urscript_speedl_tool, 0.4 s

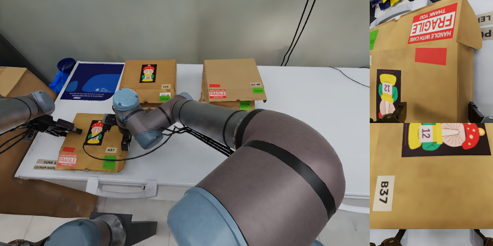R -268 700 324, -26 97 2, 6 0 100, 88. L -507 685 338, 58 81 -3, -81 58 5, 88. Camera 750, -2 87 50, 100 2 0

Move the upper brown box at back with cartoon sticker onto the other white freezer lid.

speedl(in_tool([-0.023, 0.002, -0.092, 0.00, 0.01, 0.00]), a=5) # right
rq_move(0) # right
speedl(in_tool([0.000, -0.013, -0.090, 0.00, 0.00, -0.01]), a=5) # left
rq_move(0) # left
